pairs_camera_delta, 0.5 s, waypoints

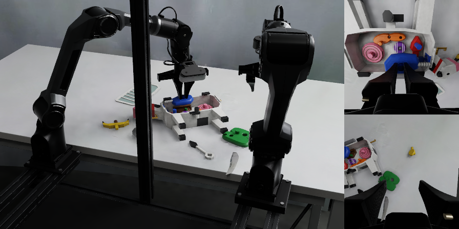R 267 -79 1286, 7 55 84, 99 7 -12, 67. L 35 -65 1462, 0 87 50, -96 14 -24, 12. Camera 740, 0 -87 -49

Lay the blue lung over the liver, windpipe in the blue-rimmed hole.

R: position x=+0 y=+0 z=+0 rotation rx=+0.0 ry=+0.0 rz=+0.1 grip=-1 | L: position x=+2 y=+12 z=+5 rotation rx=+0.1 ry=+0.0 rz=-0.1 grip=-12
